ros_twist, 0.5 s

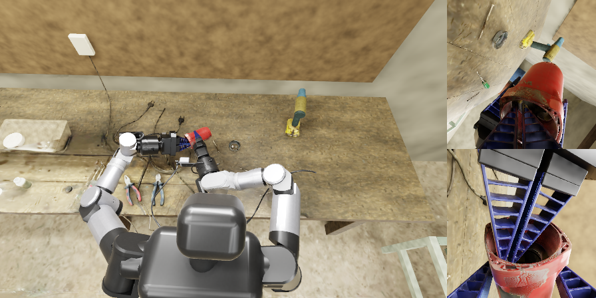R 547 100 171, 88 44 -20, 18 10 98, 64. L 521 115 161, 32 -90 -29, 59 -5 80, 7. Camera -47 -48 1130, 49 1 -87, 5 -100 1

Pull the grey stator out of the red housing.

right_twist: {linear: {x: 0.000, y: -0.001, z: 0.000}, angular: {x: 0.01, y: 0.00, z: 0.00}}
right_gripper: {position: 0.024}
left_twist: {linear: {x: -0.009, y: 0.015, z: 0.000}, angular: {x: 0.01, y: 0.01, z: -0.01}}
left_gripper: {position: 0.000}
